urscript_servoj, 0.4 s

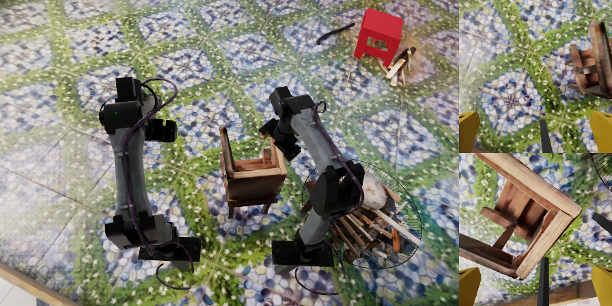R joints 18 98 95 -80 0 66, 318 -125 631, 11 4 -99, -74 -67 -11, 93. L joints 12 77 98 -83 6 12, 276 270 749, 47 -1 -88, -3 -100 0, 93. Camera -183 43 1398, 52 -1 -85, 3 -100 3
servoj([0.3103, 1.7154, 1.6659, -1.4014, -0.0077, 1.1513]) # right
rq_move(0) # right
servoj([0.2091, 1.3446, 1.7025, -1.4488, 0.1101, 0.2146]) # left
rq_move(0) # left

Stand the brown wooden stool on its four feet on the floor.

servoj([0.4709, 1.8471, 1.6462, -1.4020, 0.0766, 1.6634]) # right
